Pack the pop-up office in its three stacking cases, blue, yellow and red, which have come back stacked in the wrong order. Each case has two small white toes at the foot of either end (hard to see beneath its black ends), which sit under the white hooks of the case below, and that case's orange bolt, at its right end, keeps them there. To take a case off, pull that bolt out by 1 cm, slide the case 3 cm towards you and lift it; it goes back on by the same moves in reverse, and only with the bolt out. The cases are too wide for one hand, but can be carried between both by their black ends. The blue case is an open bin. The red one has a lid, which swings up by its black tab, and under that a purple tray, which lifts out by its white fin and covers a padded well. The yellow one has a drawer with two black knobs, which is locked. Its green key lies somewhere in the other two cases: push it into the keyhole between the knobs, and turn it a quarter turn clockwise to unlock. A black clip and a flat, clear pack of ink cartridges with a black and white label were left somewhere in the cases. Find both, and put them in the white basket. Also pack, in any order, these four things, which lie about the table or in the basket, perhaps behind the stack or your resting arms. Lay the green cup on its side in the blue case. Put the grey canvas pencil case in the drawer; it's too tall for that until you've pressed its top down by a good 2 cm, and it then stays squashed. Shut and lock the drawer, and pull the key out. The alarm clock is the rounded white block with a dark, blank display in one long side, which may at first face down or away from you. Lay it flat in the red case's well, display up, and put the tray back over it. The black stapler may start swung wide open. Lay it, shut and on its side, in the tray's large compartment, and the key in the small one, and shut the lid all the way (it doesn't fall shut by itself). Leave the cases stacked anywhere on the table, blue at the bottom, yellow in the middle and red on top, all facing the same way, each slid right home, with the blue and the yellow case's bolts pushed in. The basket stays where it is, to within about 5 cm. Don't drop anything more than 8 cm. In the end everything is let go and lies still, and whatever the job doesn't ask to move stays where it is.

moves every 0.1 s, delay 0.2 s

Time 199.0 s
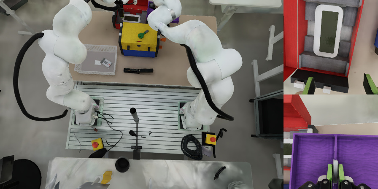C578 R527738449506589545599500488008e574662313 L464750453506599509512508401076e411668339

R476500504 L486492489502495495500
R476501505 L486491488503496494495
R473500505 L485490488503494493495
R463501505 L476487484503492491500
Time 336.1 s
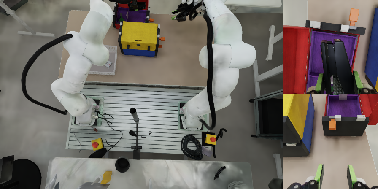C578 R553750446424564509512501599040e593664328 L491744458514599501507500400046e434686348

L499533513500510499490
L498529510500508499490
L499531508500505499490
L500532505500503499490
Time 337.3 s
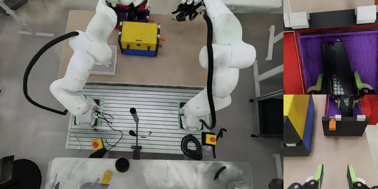C578 R553750446424564509512501599040e593664328 L490774464513599498488500401046e436695355

L500503500500500499521
L500503500500500499521
L500503500500500499521
L499501501500500500515
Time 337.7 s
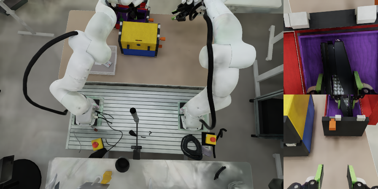C578 R553750446424564509512501599040e593664328 L490774464514599498488500401049e435695355

L500499500500500500507
hold
hold
hold
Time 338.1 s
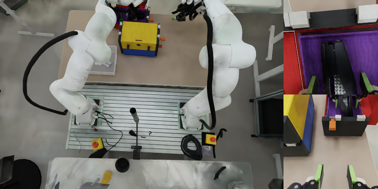C578 R553750446424564509512501599040e593664328 L490774464514599498488500401067e435694355

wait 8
L500492500
L500483500
L499464500
L499452500
L499467500
L499491500
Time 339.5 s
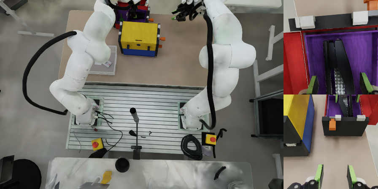C578 R553750446424564509512501599040e593664328 L490765464514599499488500401067e434693354

L500508501
L501503501
L500497499
hold
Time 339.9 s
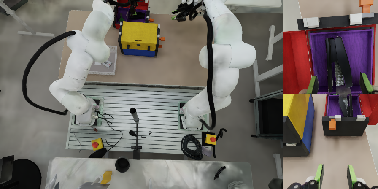C578 R553750446424564509512501599040e593664328 L490760464514599499489500401067e433693355

hold
hold
hold
hold
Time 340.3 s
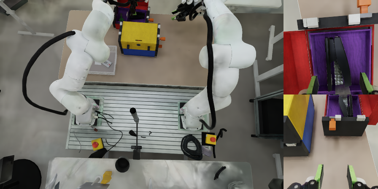C578 R553750446424564509512501599040e593664328 L490760464514599498488500401067e433692355

hold
R495502500 L500498501501498499500
R490504500 L500496502501496498500
R478510501 L499491502503491496500
R470514502 L498488503504487495500
R477512503 L498492500503490497500
R479510503 L498493499502491497495
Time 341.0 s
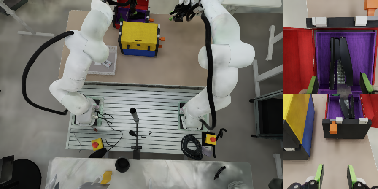C578 R545754446424564509512501599040e591665329 L489756466519598504501504400067e432689353

R476509502 L499492503503489496495
R471513502 L497490503504489496500
R469516503 L497490501504489497500
R471513504 L499491502504488496500
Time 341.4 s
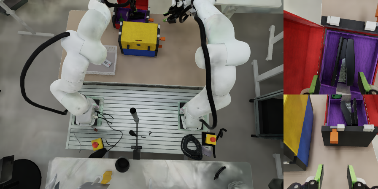C578 R535759446424564509512501599040e588666331 L489753467523597511515508401062e431683348

R473511503 L498491501503489496500
R484507502 L496489502504487495500
R497501502 L497486504505484494500
R503497502 L497486503506483494494
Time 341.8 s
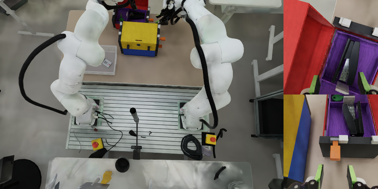C578 R526763447424564509512501599040e585669333 L488749468526595519530511405062e430678343

L496486502505483494494
L496486503505483494492
L496486503505484494500
L495486503505483495500
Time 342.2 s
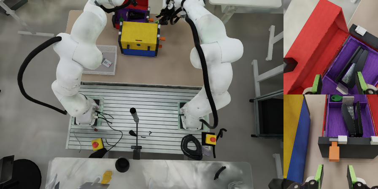C578 R526763447424564509513501599040e584669334 L487743471528590533553513416055e429673338

L495486504505483495500
L496485503506483494500e495491489
L496486504506483494500e495492490
L494486503505483494494
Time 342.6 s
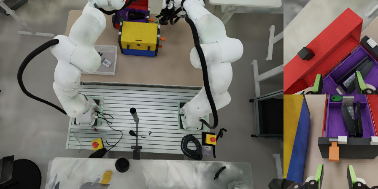C578 R526763447424564509512501599040e584669334 L486736473527584547575513435052e428670332

L496486503505483494494
L496485504505483495493
L495486503505483495500
L495485504505483494500
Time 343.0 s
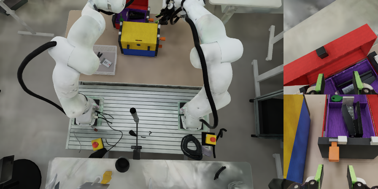C578 R526763447424564509512501599040e584669334 L485730475521578559590509457046e428668329

L495486505506482494500
L496490507505484495500
L496492508505485496500
L496499510503491498500
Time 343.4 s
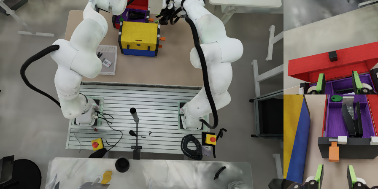C578 R526763447424564509512501599040e584669334 L484725477514572568597503477044e431668326

L498504509501497500500
L500507507
L499505507
L501505505
